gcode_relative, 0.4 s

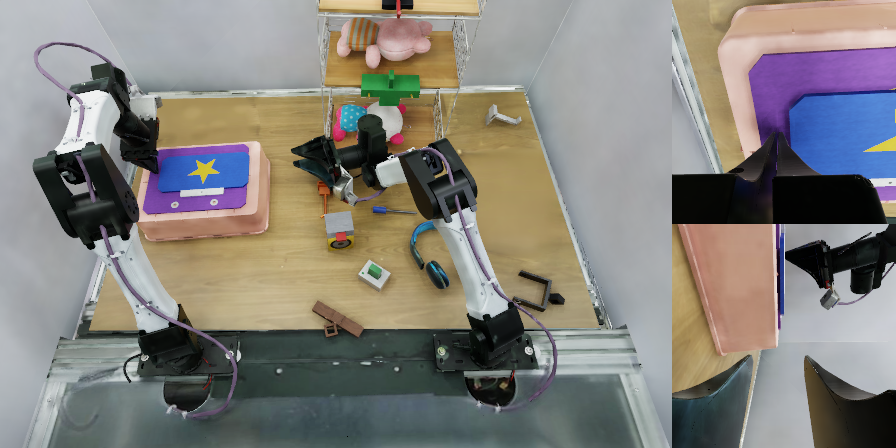R 447 84 93, -26 96 -1, 1 1 100, 44. L 424 425 108, 27 2 -96, 2 -100 -1, 0. Camera -167 -19 861, 49 2 -87, -1 -100 -2

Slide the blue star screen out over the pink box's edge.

T1 G91 G1 X0.0 Y0.0 Z2.0 A0.1 B-0.2 C-0.2 S43.7
T2 G91 G1 X-0.2 Y0.2 Z0.3
